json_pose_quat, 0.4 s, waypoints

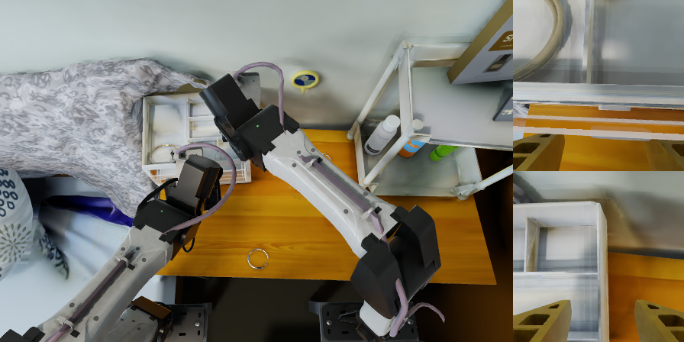R 410 36 183, 60 6 -80, 6 -100 -2, 42. L 294 149 104, 58 8 -81, 10 -99 -3, 54. Camera 68 13 807, 34 0 -94, -1 -100 0
{"right": {"position": [0.410, 0.036, 0.183], "rotation": [0.021, -0.948, -0.025, -0.315], "gripper": 0.042}, "left": {"position": [0.294, 0.149, 0.104], "rotation": [0.029, -0.951, -0.044, -0.304], "gripper": 0.054}}

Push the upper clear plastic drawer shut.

{"right": {"position": [0.409, 0.037, 0.169], "rotation": [0.012, -0.953, -0.037, -0.302]}, "left": {"position": [0.316, 0.141, 0.116], "rotation": [0.013, -0.948, -0.027, -0.317]}}
